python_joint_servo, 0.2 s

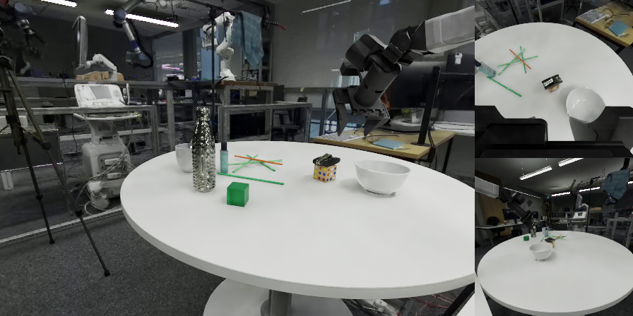R joints 4 93 80 -36 24 25, 413 -21 192, 62 -36 -69, -50 -87 1, 73. Camera 6 623 300, 81 -52 -26, -54 -84 2
arm.servo_j([0.079, 1.622, 1.397, -0.636, 0.425, 0.438])
arm.gripper.move(0.073)

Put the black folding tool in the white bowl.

arm.servo_j([0.098, 1.819, 1.549, -0.725, 0.607, 0.694])
